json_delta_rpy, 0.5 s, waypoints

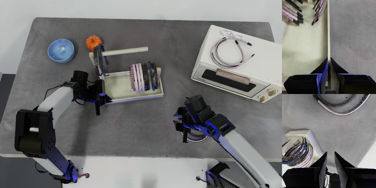R 220 -131 139, 29 38 -88, -96 10 -27, 16. L 332 157 34, 8 -64 -77, -99 -14 1, 5. Camera 4 0 929, 38 1 -93, 1 -100 -1

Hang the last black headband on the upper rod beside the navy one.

{"right": {"position": {"x": -38.1, "y": -81.6, "z": -30.2}, "rotation": {"roll": -15.8, "pitch": 7.5, "yaw": -36.6}}, "left": {"position": {"x": -0.2, "y": -0.1, "z": 0.1}, "rotation": {"roll": 0.9, "pitch": 0.1, "yaw": 0.2}, "grip": 0.00}}
